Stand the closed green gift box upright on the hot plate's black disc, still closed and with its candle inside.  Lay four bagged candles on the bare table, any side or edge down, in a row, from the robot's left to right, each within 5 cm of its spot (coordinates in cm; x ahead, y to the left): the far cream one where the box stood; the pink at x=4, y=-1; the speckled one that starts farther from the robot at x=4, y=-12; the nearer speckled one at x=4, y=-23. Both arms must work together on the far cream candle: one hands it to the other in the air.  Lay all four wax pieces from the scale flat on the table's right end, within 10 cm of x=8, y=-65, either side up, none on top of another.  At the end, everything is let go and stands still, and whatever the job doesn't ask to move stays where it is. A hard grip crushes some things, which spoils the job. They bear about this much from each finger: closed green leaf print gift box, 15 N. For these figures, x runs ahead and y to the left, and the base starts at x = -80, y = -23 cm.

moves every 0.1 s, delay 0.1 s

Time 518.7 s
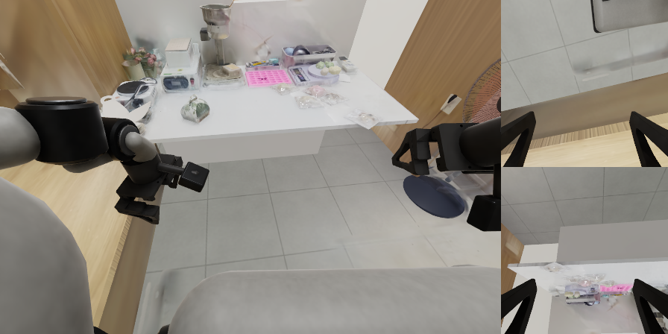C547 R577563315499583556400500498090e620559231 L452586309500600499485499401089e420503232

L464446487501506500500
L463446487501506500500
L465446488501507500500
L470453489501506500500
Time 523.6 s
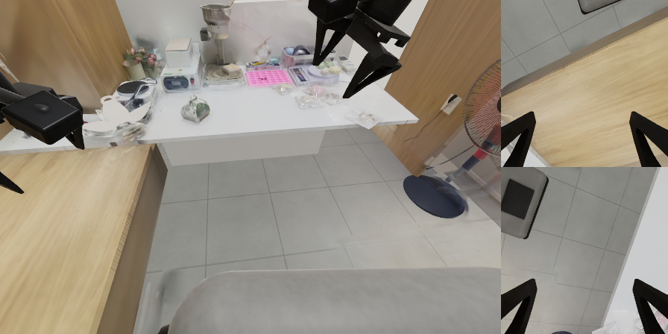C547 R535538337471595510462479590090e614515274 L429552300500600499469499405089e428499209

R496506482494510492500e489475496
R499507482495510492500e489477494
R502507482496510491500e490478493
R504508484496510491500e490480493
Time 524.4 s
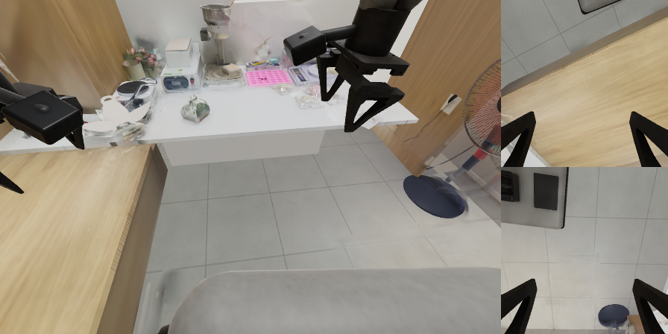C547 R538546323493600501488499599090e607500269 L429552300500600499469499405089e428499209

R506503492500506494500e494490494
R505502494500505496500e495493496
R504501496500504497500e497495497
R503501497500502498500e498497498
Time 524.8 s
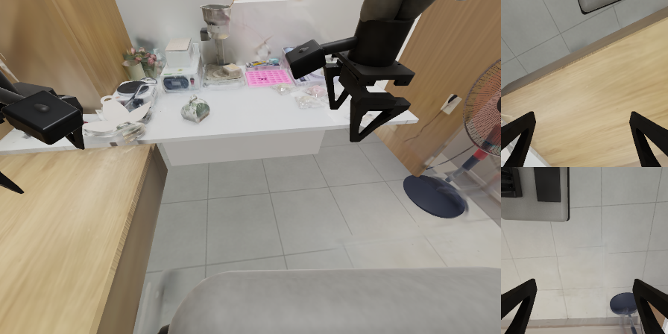C547 R540548321499600500495500600090e605497267 L429552300500600499469499405089e428499209

Re499499499
hold
hold
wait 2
B505500500
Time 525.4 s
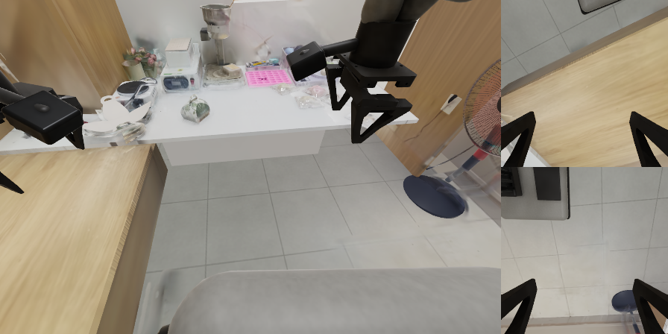C547 R541548321500600500495500600090e605496267 L429552300500600499469499405089e428499209

B510499500
B515499500
B518499500
B519499500
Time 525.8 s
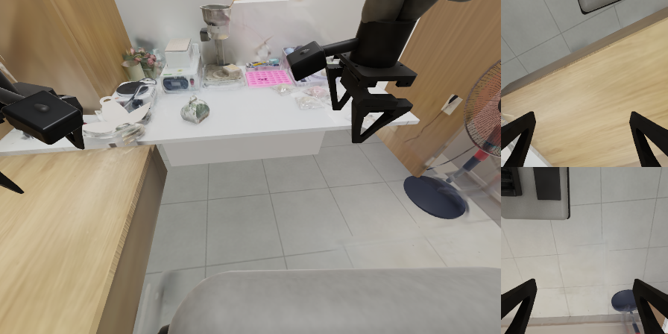C547 R541547322500600500496500600090e605496268 L429552301500600499469499405089e428499210

B519498500
B519498500
B519498500
B519498500
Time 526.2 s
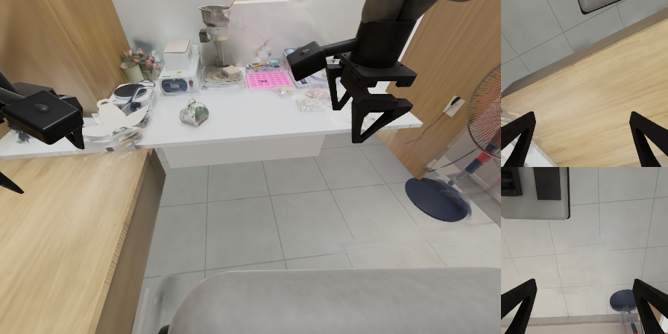C545 R540546324500600500495500600090e604494270 L428550303500600499470499405089e427497212

B519498500
B520497500
B520497500
B520497500
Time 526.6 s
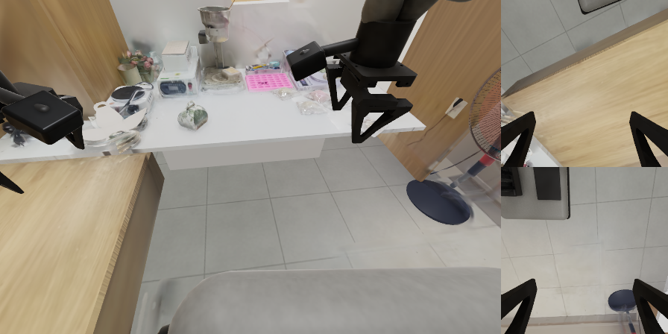C546 R541551324500600500494500600090e606500270 L430555302500600499470499404089e430502211

B520497500
B519498500
B519498500
B519498500
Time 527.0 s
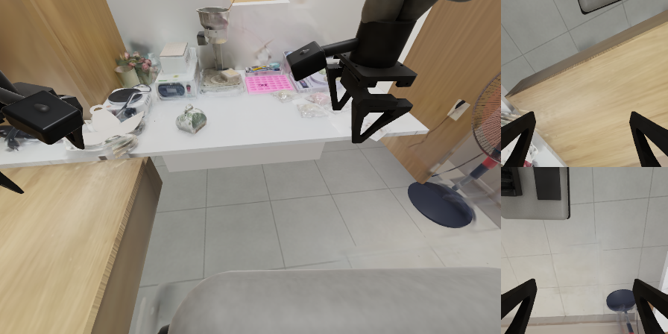C546 R539550325500600500496500600090e603498270 L428554304500600499469499405089e426501214

B519497500
B519497500
B519497500
B519498500
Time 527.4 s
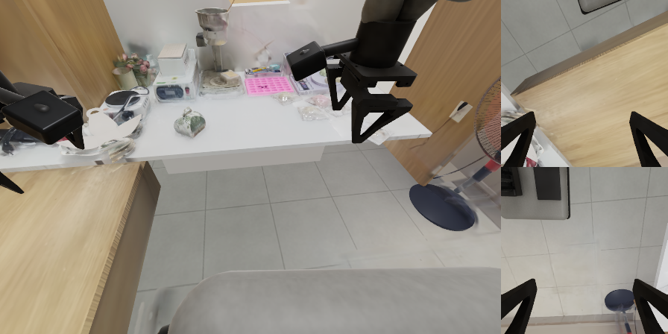C546 R539548324500600500497500600090e603496269 L428552304500600499468499405089e425499214

B519498500
B520498500
B520498500
B520497500
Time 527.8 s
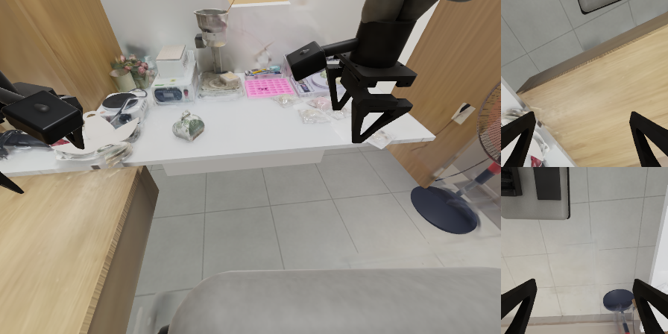C546 R540548322500600500496500600090e604497268 L428553302500600499469499405089e427500211

B519497500
B519497500
B519497500
B519498500
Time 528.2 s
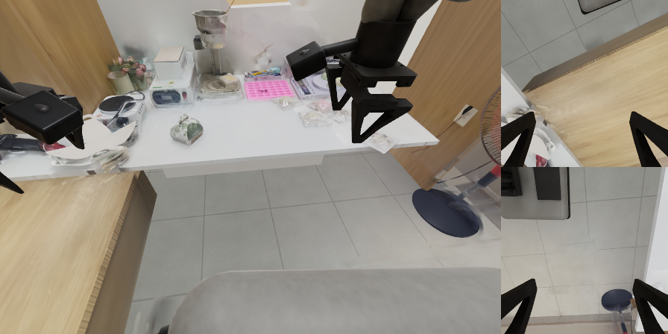C546 R540549322500600500497500600090e604497267 L429553302500600499468499405089e426500212

B519498500
B520498500
B520498500
B520497500
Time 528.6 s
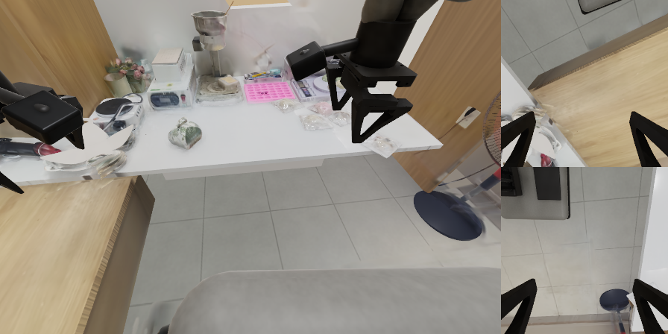C546 R541549323500600500496500600090e604497268 L429553303500600499469499405089e427500212

B519497500
B519497500
B519498500
B519498500
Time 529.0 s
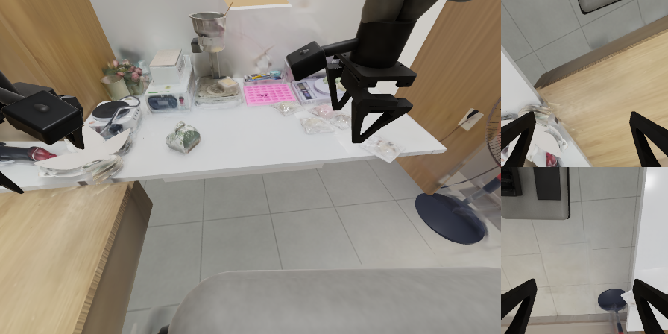C546 R539548323500600500496500600090e603497268 L428553303500600499469499405089e426499212

B519498500
B519497500
B520497500
B520497500
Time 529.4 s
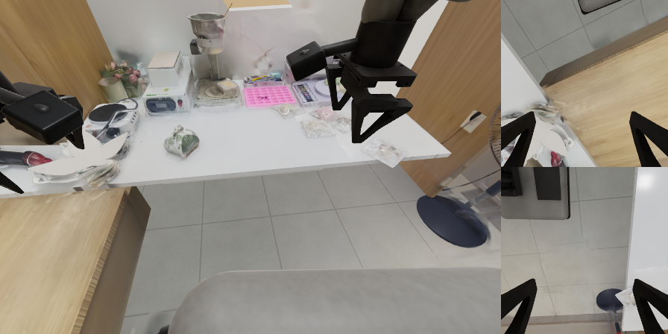C546 R539549323500600500496500600090e603498269 L428554303500600499469499405089e426501213

B520498500
B520498500
B519498500
B519498500
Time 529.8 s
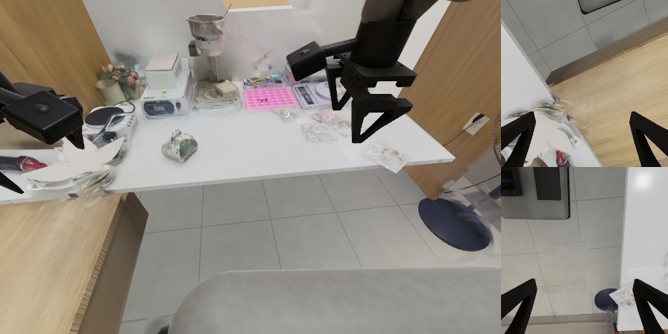C547 R544551322500600500495500600090e609499268 L433555300500600499470499405089e433502209

B519497500
B519497500
B519497500
B519497500
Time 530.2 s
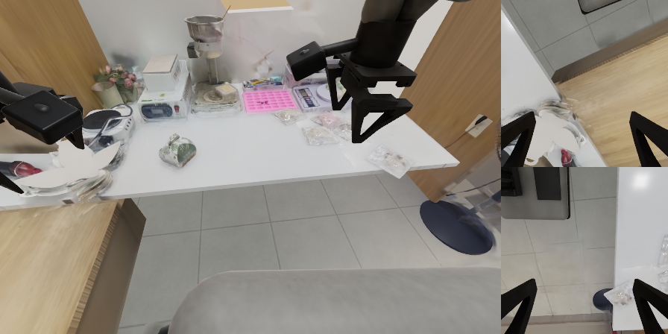C546 R538551322500600500496500600090e602500267 L427555301500600499469499405089e425502211

B519498500
B520498500
B520498500
B520498500
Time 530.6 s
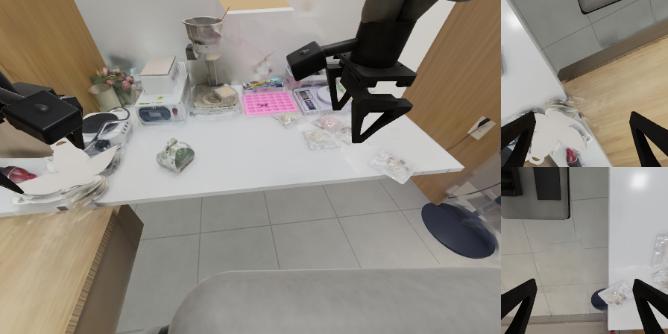C546 R540550323500600500496500600090e604498268 L428554303500600499469499405089e427501212

B519497500
B519497500
B519497500
B519498500
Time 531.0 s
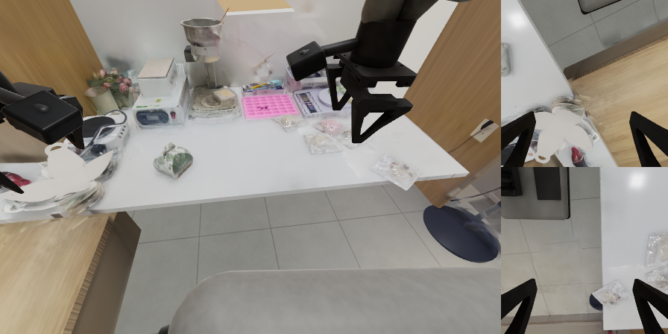C546 R539549323500600500497500600090e603497268 L428553303500600499468499405089e426500212

B519498500
B519498500
B519497500
B520497500
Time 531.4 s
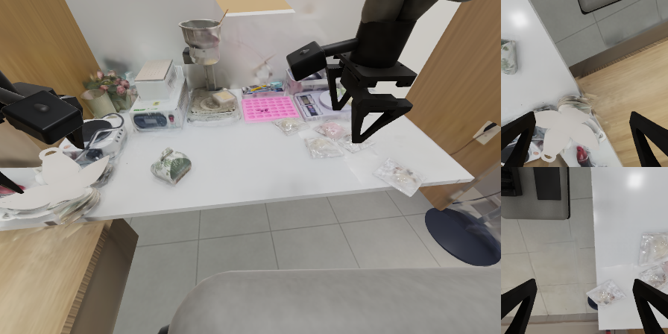C547 R540550325500600500496500600090e604498271 L429554305500600499469499405089e427501215

B520497500
B520498500
B520498500
B519498500
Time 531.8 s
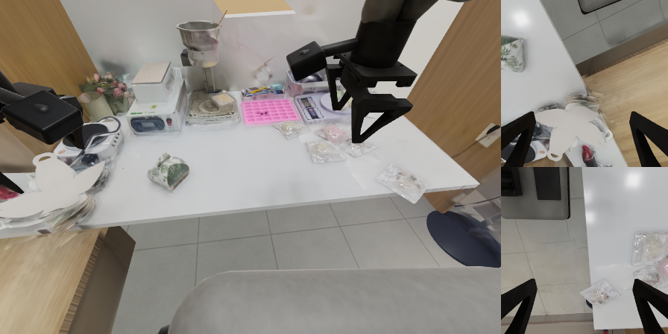C546 R538549323500600500496500600090e602498269 L427553302500600499469499405089e425500212

B519498500
B519497500
B519497500
B519497500
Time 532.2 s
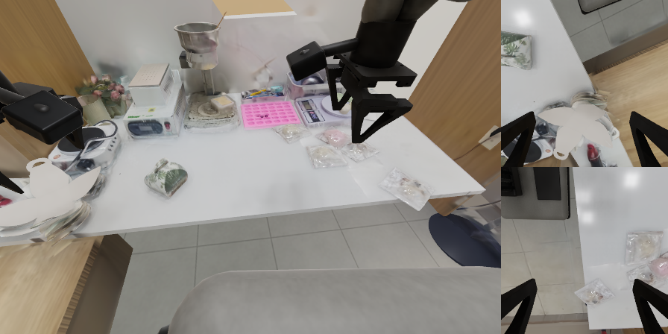C546 R541548323500600500496500600090e605497268 L430553302500600499469499405089e428499212

B519497500
B519498500
B520498500
B520498500
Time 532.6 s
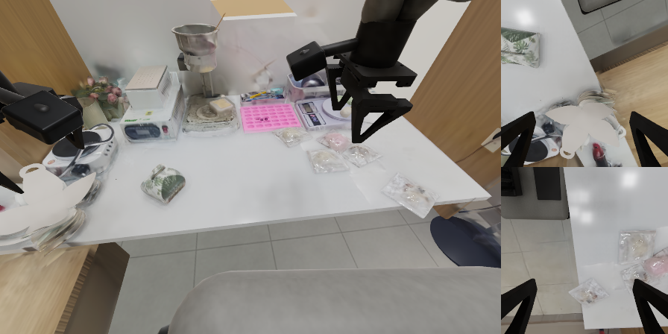C546 R540550323500600500496500600090e604498268 L429554302500600499469499405089e428501211

B520498500
B519497500
B519497500
B519497500
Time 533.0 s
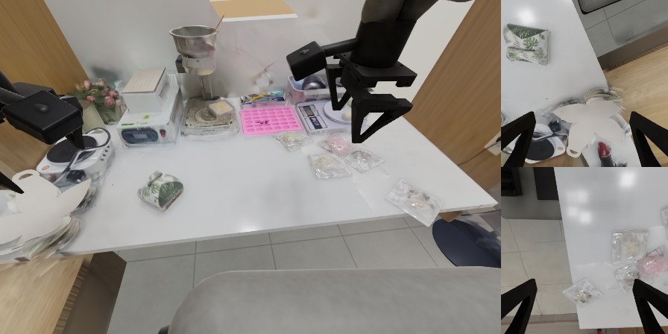C546 R542549323500600500497500600090e605497268 L430553303500600499468499405089e428500212

B519498500
B520498500
B520498500
B520498500
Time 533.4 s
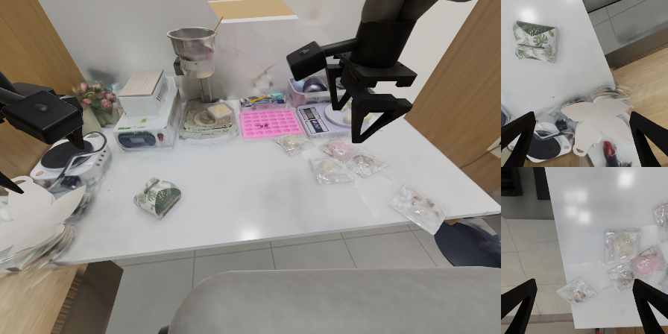C546 R540549323500600500496500600090e604498269 L429554303500600499469499405089e427501213

B519497500
B519497500
B519497500
B519497500
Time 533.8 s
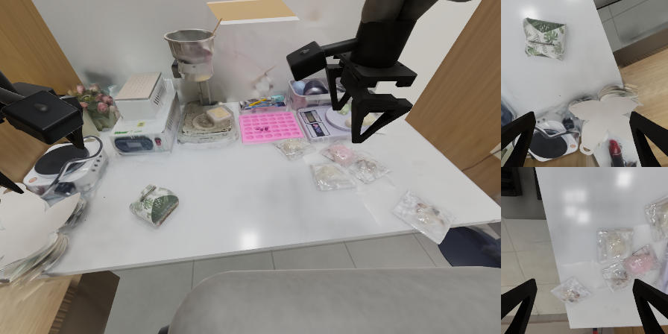C546 R539549322500600500496500600090e602498268 L427554302500600499469499405089e426501211

B519498500
B519498500
B520498500
B520498500
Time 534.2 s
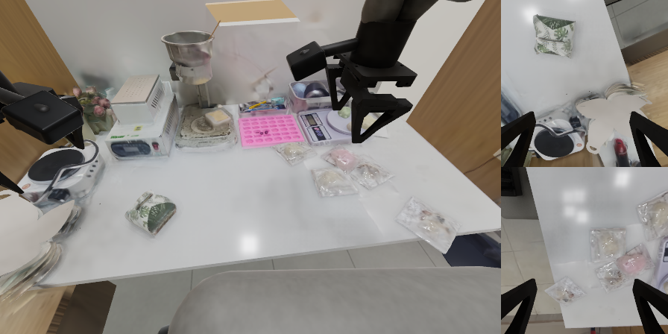C546 R538548321500600500497500600090e602497267 L427552302500600499468499405089e424499211

B520497500
B520497500
B519497500
B519498500
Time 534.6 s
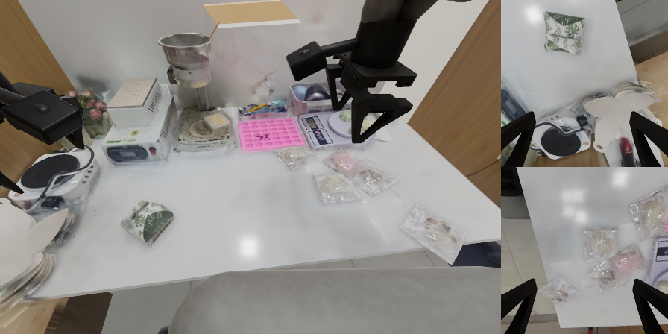C547 R541549318500600500496500600090e605498263 L429554297500600499469499405089e428501207

B519498500
B519498500
B519498500
B519497500
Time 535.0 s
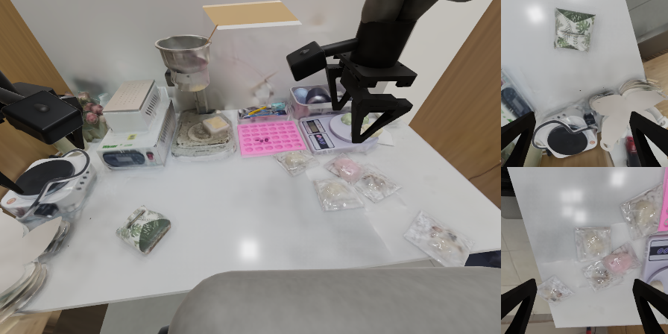C546 R539550319500600500496500600090e603498264 L428554298500600499469499405089e426501208

B519497500
B515498500
B510498500
B505499500
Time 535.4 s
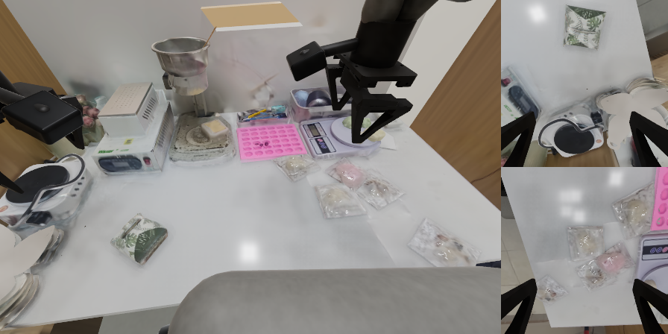C547 R539548322500600500496500600090e603497267 L428553301500600499469499405089e426499210

hold
hold
hold
L502504499500495500500
L504507498500490500500
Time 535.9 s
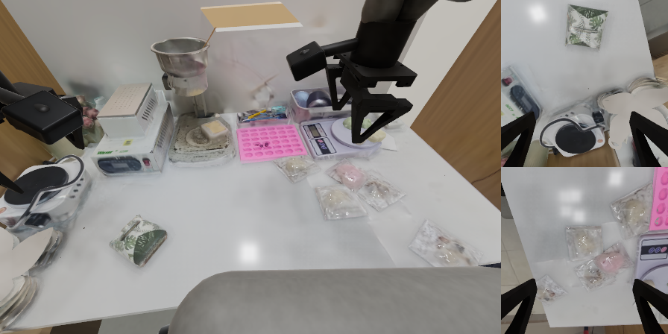C547 R539548321500600500496500600090e603497267 L428553300500600499472499404089e427500209

L507511497500482500500
L508515496501477500500
L510517495501472500500
L512519495501469500500
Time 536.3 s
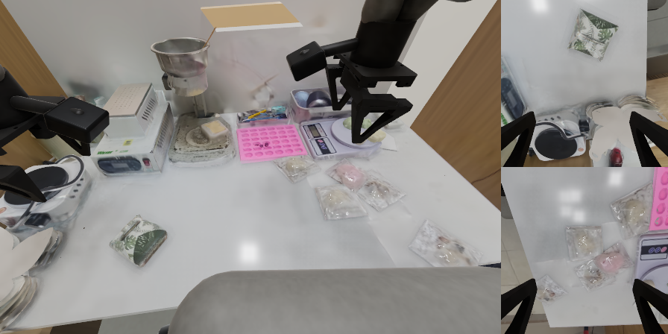C547 R539548321500600500496500600090e603497267 L431558299501600499503499400089e427500208

L512520495500467501500
L513521494500468500500
L515524494499468499500
L516526494499468499500
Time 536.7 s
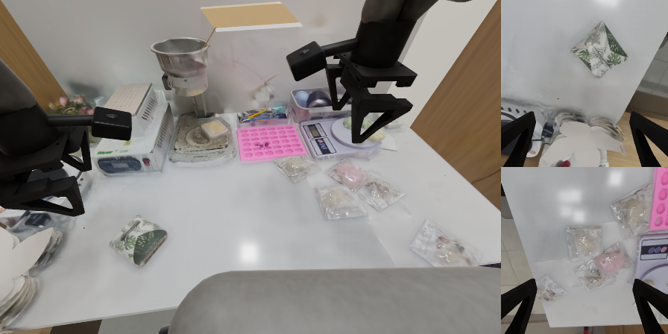C547 R539548321500600500496500600090e603497267 L435565297500600501550501413089e425500212

L516528495499469500500
L516529494499470500500
L510529497499473501500
L507531498500475502500
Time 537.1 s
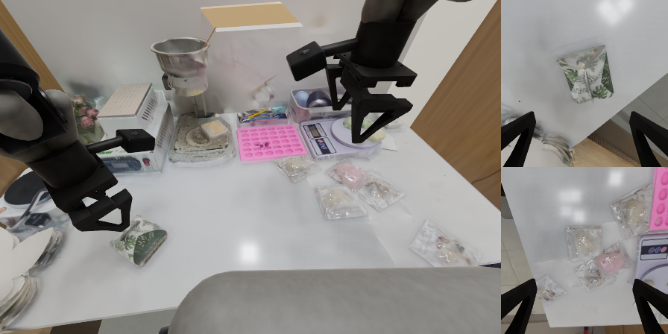C547 R539548321500600500496500600090e603497267 L442576295502600501580499440089e421501224

L505531496499482501500
L504528498499488501500
L500517498499495501500
L499506500
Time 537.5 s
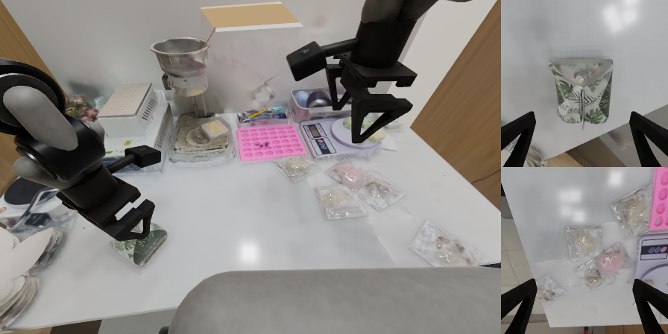C547 R539548321500600500496500600090e603497267 L443586295500600500589500455089e420502230

L499502499
L499502499
L499502499
L499502500
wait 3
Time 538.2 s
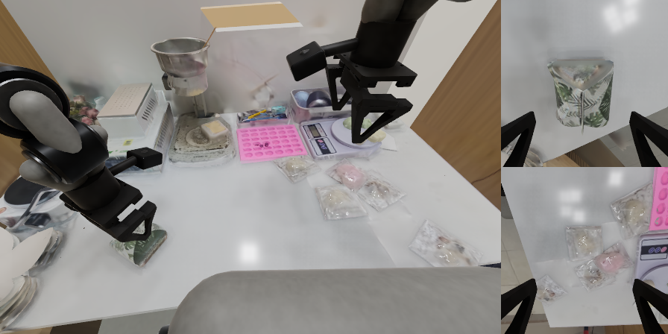C547 R539548321500600500496500600090e603497267 L443586294500600500589500455089e419502231

hold
L499509500500499500500
L498518500500498500500
L498528499
L499532500
L500527499
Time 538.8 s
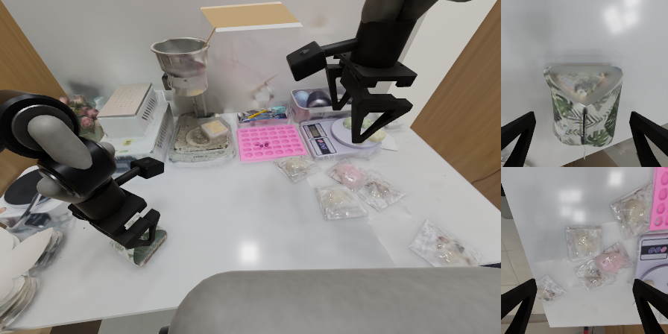C547 R539548321500600500496500600090e603497267 L442596294500600500590500457089e419503233

L500519500
L500509501500500500495
L500503500500500500495
L500500501500500500495
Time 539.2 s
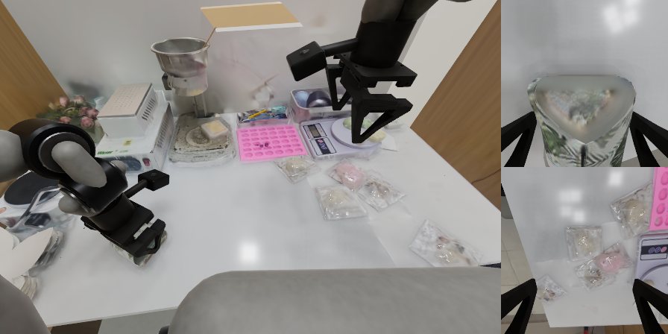C547 R539548321500600500496500600090e603497267 L443601294501600500590499457084e418505236

L500500501500500500495
L500500501500500500495
L500500501500500500495
L500500501500500500495
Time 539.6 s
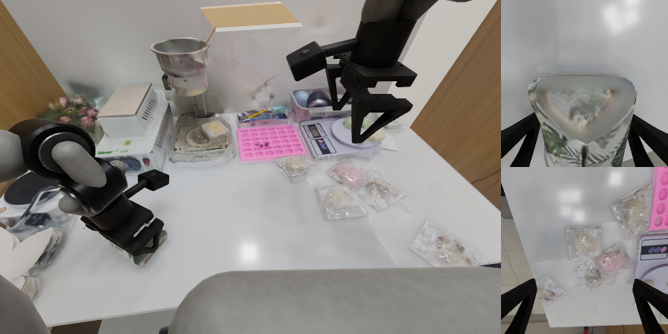C547 R539548321500600500496500600090e603497267 L442601294500600500590499457078e418505236

L500500500500500500495
L500500500500500500495
L500500500500500500495
hold
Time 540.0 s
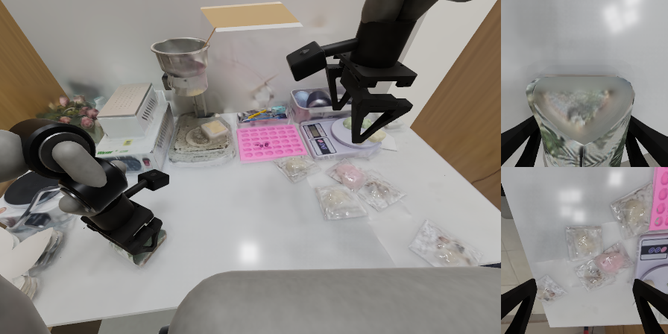C547 R539548321500600500496500600090e603497267 L442601294500600500590499457071e418505236

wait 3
L500494500
L500488500
L501477500
L502468501
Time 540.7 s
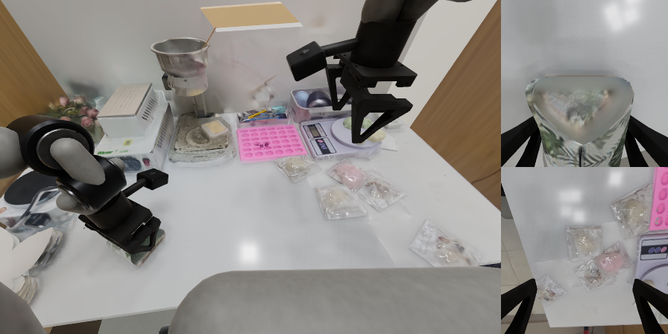C547 R539548321500600500496500600090e603497267 L442597294500600499590500457071e418504235

L502466501
L502467500
L503480500
L502492500
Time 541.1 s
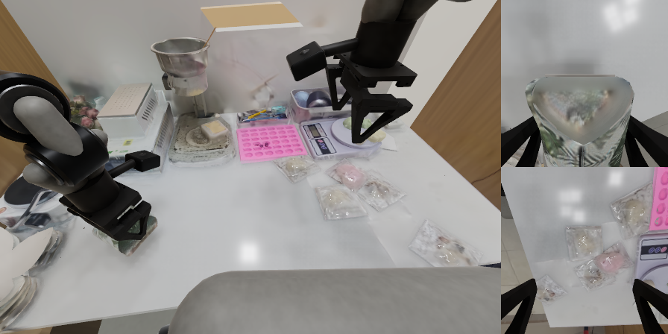C547 R539548321500600500496500600090e603497267 L442586295500600500590500457071e419502231

L502498499
L502499498
L502499498
L502499498
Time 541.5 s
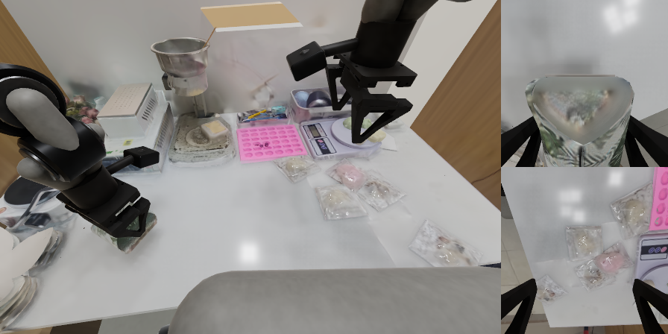C547 R539548321500600500496500600090e603497267 L442586295500600500590500457071e420502231

hold
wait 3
L499486501
L497472502500501500500
L478466512501507500500
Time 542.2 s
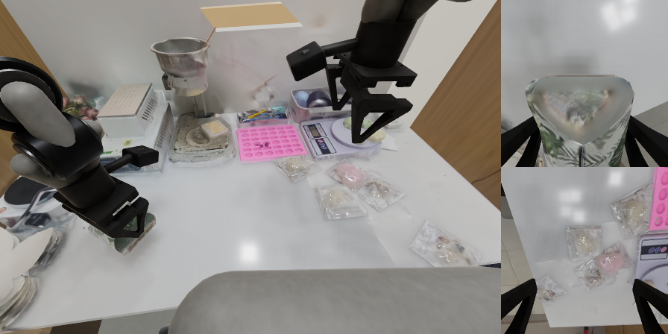C547 R539548321500600500496500600090e603497267 L442580294501600498590498456071e420501229

L459471519501513501500
L442483524500517501500
L434493526499521500500
L426499527498524501500
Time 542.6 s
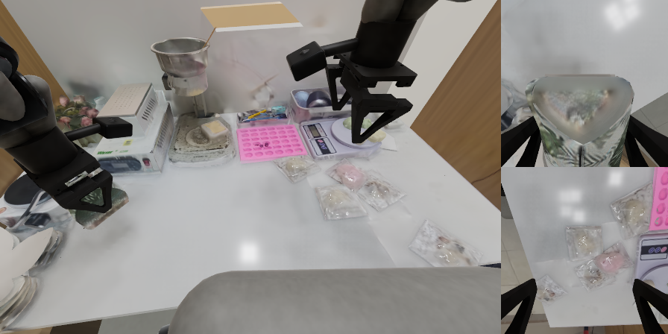C547 R539548321500600500496500600090e603497267 L426573304502600502577500437071e421500225

L422502524498522502500
L431504523498520501500
L436504525499520500500
L436504527499520500500
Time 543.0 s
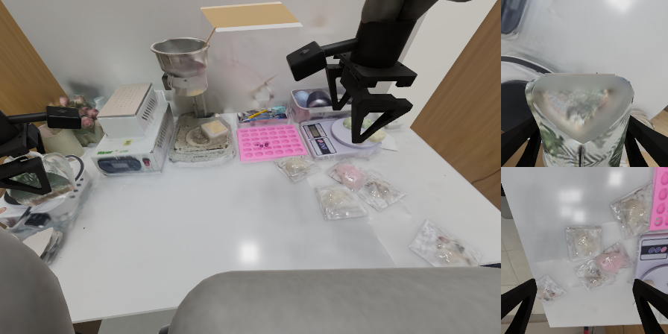C547 R539548321500600500496500600090e603497267 L396571313500600501555501416071e419500228

L440506526498520500500
L455518520499515500500
L469531514499510500500
L487533507499506500500
